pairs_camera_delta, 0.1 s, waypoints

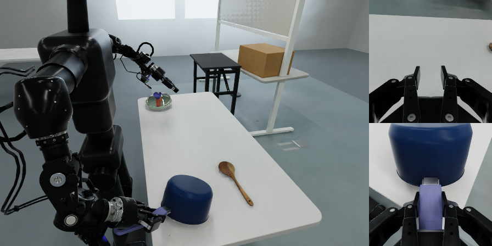R -81 282 641, 59 38 72, 67 26 -69, 36. L -48 -192 1239, 74 66 10, -8 23 -97, 39. Camera 657, 0 -86 -51

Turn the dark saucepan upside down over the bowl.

R: position x=-11 y=+14 z=+9 rotation rx=+0.3 ry=+0.2 rz=+2.9 grip=-36 | L: position x=+0 y=+0 z=+0 rotation rx=+0.2 ry=-0.3 rz=+0.2 grip=+1
